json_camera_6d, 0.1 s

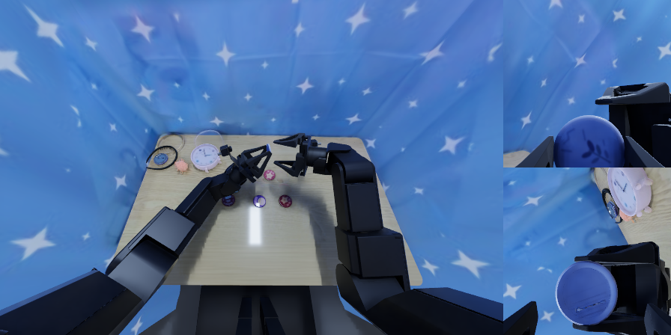R 80 -46 491, -90 -15 41, 9 86 50, 67. L 45 -50 502, 76 -62 -21, 16 49 -86, 44. Base. Camera 613, 1 -50 -87
{"right": {"position": [0.080, -0.046, 0.491], "rotation": [0.430, -0.487, 0.760, 0.085, 0.860, 0.503], "gripper": 0.067}, "left": {"position": [0.045, -0.050, 0.502], "rotation": [-0.630, -0.617, -0.471, 0.164, 0.488, -0.857], "gripper": 0.044}, "base": [0.000, 0.000, 0.000]}

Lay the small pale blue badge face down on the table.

{"right": {"position": [0.076, -0.048, 0.493], "rotation": [0.430, -0.489, 0.759, 0.085, 0.859, 0.505], "gripper": 0.067}, "left": {"position": [0.045, -0.050, 0.502], "rotation": [-0.630, -0.618, -0.471, 0.163, 0.487, -0.858], "gripper": 0.000}, "base": [0.000, 0.000, 0.000]}
